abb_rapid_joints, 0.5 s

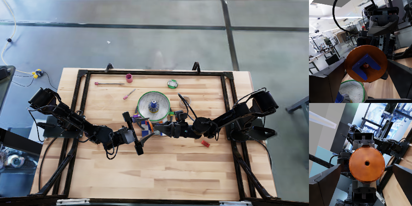R joints 17 96 38 68 21 63, -72 -2 263, 8 98 15, 39 11 -91, 79. L joints -26 94 43 57 -48 29, -71 25 267, 38 -92 6, -84 -37 -41, 62. Camera -314 6 1024, 42 0 -91, 1 -100 1
T_ROB_R: MoveAbsJ [17.0,96.1,38.2,68.4,20.5,63.5], vmax, fine, tool0;
T_ROB_R: g_MoveTo 78.6;
T_ROB_L: MoveAbsJ [-25.9,93.6,43.0,57.4,-48.5,29.0], vmax, fine, tool0;
T_ROB_L: g_MoveTo 62.1;

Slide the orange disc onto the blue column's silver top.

T_ROB_R: MoveAbsJ [16.2,97.6,40.4,67.5,19.7,63.8], vmax, fine, tool0;
T_ROB_R: g_MoveTo 79.4;
T_ROB_L: g_MoveTo 21.1;
